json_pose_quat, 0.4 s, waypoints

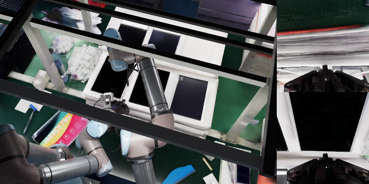R 745 294 189, 31 0 -95, 0 100 0, 0. L 467 187 202, 77 -10 -63, 13 99 0, 1. Camera -91 -73 1493, 44 14 -89, 30 -95 0
{"right": {"position": [0.745, 0.294, 0.189], "rotation": [0.159, -0.001, 0.987, 0.002], "gripper": 0.000}, "left": {"position": [0.467, 0.187, 0.202], "rotation": [0.432, 0.057, 0.900, -0.027], "gripper": 0.001}}

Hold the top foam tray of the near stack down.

{"right": {"position": [0.745, 0.294, 0.174], "rotation": [0.158, -0.001, 0.987, 0.001]}, "left": {"position": [0.466, 0.188, 0.199], "rotation": [0.428, 0.059, 0.901, -0.026], "gripper": 0.000}}
